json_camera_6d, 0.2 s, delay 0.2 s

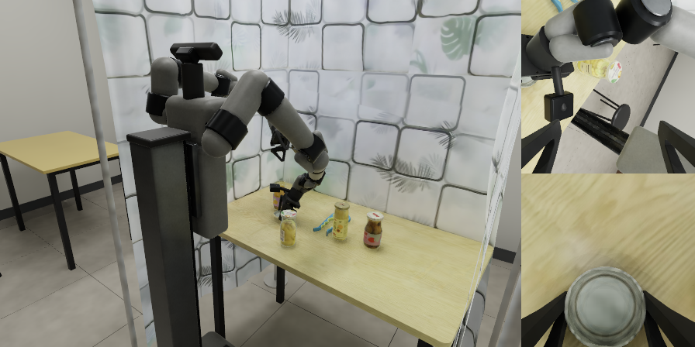R 85 173 1428, -52 80 29, -3 -35 94, 59. L 96 -82 1384, 19 85 -50, 15 -53 -84, 79. Camera 681, 0 -94 -34
{"right": {"position": [0.085, 0.173, 1.428], "rotation": [-0.852, -0.479, -0.210, -0.031, -0.353, 0.935], "gripper": 0.059}, "left": {"position": [0.096, -0.082, 1.384], "rotation": [0.970, -0.085, 0.227, 0.150, -0.525, -0.838], "gripper": 0.079}}

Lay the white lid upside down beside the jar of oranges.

{"right": {"position": [0.084, 0.182, 1.432], "rotation": [-0.851, -0.480, -0.211, -0.035, -0.348, 0.937], "gripper": 0.018}, "left": {"position": [0.096, -0.081, 1.384], "rotation": [0.970, -0.085, 0.226, 0.150, -0.524, -0.839], "gripper": 0.081}}
